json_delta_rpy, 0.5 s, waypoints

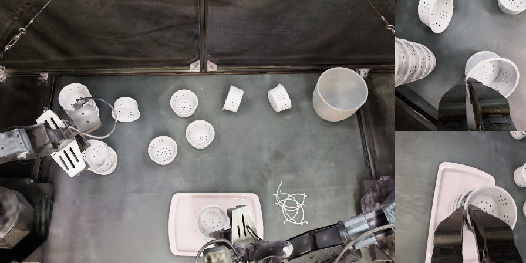R -48 -18 95, 26 58 -77, 91 13 40, 3. L 168 284 100, 35 -28 -89, -82 -55 -14, 1. Camera -172 11 955, 40 1 -92, 0 -100 -1

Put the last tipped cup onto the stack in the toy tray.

{"right": {"position": {"x": -0.2, "y": 1.6, "z": -5.3}, "rotation": {"roll": 0.3, "pitch": 11.3, "yaw": 0.2}, "grip": 0.00}, "left": {"position": {"x": -38.2, "y": -27.4, "z": 44.5}, "rotation": {"roll": 2.3, "pitch": 1.6, "yaw": -0.9}, "grip": 0.00}}
